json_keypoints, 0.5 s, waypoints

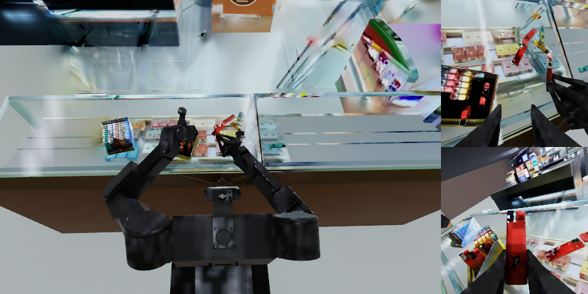R 515 -8 111, 76 65 -3, 57 -69 -43, 22. L 496 110 178, 51 -41 -75, -24 -91 33, 33. Camera -146 20 1181, 49 -2 -87, -3 -100 1
{"right": {"points": [423.4, -85.7, 114.3, 502.5, 6.9, 119.9, 526.8, -22.5, 101.5]}, "left": {"points": [434.5, 159.0, 268.5, 489.8, 85.6, 186.8, 502.6, 134.1, 169.2]}}

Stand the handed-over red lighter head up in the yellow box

{"right": {"points": [437.1, -107.8, 108.4, 504.8, -9.2, 127.1, 527.3, -27.3, 114.8]}, "left": {"points": [449.0, 117.1, 268.5, 486.0, 29.1, 190.9, 501.0, 74.7, 165.4]}}
